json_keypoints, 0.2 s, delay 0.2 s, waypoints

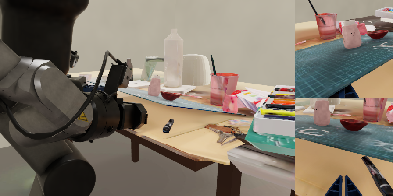R 163 -198 43, 84 50 -21, 51 -86 0, 3. L 172 59 69, 83 -56 -1, -56 -83 0, 0. Camera -142 -729 222, 51 83 -22, 85 -52 0
{"right": {"points": [62.3, -257.8, 67.7, 157.2, -187.7, 42.7, 169.1, -207.7, 42.7]}, "left": {"points": [72.7, 125.7, 70.2, 166.6, 50.3, 69.3, 177.8, 66.9, 69.2]}}

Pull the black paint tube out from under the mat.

{"right": {"points": [83.3, -333.1, 56.3, 152.7, -236.4, 22.1, 191.8, -284.0, 22.2]}, "left": {"points": [72.8, 125.5, 70.3, 166.6, 50.1, 69.7, 177.8, 66.6, 69.7]}}
